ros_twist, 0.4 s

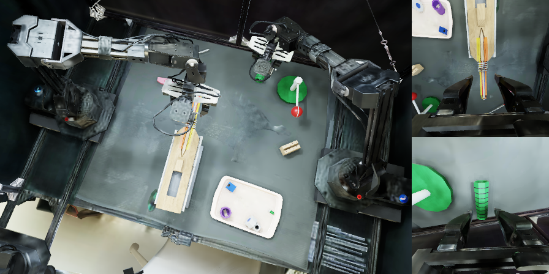R 357 -117 42, 0 1 -100, 16 99 1, 50. L 49 74 182, -29 0 -96, -3 100 1, 53. Camera -204 -40 936, 24 7 -97, 26 -97 0

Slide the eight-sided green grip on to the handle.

right_twist: {linear: {x: 0.002, y: -0.006, z: -0.029}, angular: {x: 0.02, y: 0.02, z: 0.00}}
right_gripper: {position: 0.051}
left_twist: {linear: {x: 0.000, y: 0.000, z: 0.000}, angular: {x: 0.00, y: 0.00, z: 0.00}}
left_gripper: {position: 0.054}
